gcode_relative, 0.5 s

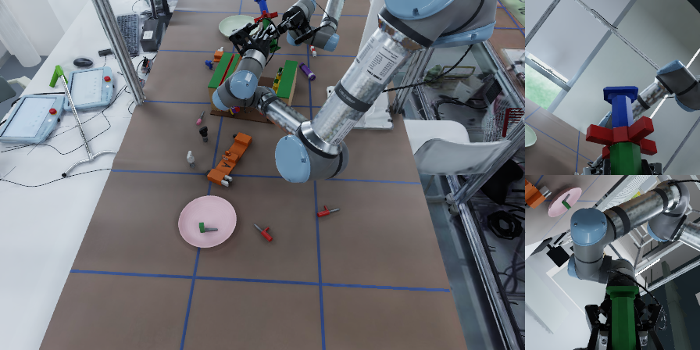R 366 10 367, 38 92 12, -72 22 66, 50. L 403 42 405, -21 -98 4, -78 20 60, 31. Camera 377 1112 1026, 3 -58 -82, -100 -4 0

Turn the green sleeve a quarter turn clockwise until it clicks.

T1 G91 G1 X0.0 Y0.0 Z0.0 A0.0 B0.0 C0.0 S49.6
T2 G91 G1 X2.6 Y-4.2 Z1.9 A-1.0 B0.6 C-0.1 S0.3
